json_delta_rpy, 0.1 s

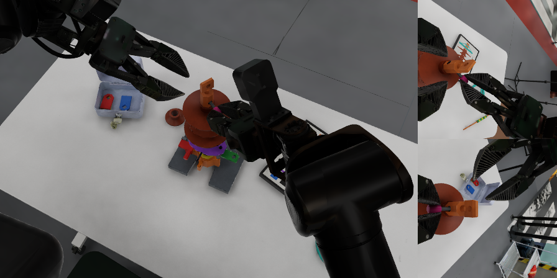R 505 -39 306, 37 69 -63, 88 -47 0, 11. L 506 40 339, 26 -78 -56, -95 -30 -2, 38. Camera 157 -213 954, 40 22 -89, 49 -87 0

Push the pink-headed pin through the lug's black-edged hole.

{"right": {"position": {"x": 0.9, "y": 1.8, "z": 0.0}, "grip": 0.00}, "left": {"grip": 0.41}}
